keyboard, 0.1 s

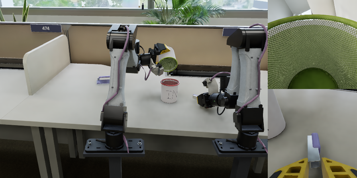R 321 503 1039, -40 36 84, 91 2 42, 16. L 159 331 1148, 98 -3 22, -5 93 36, 84. Camera 536, 0 40 92, 100 0 0

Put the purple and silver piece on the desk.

R> f2 x5 L> a5 w4 k4 q1 l1 x6
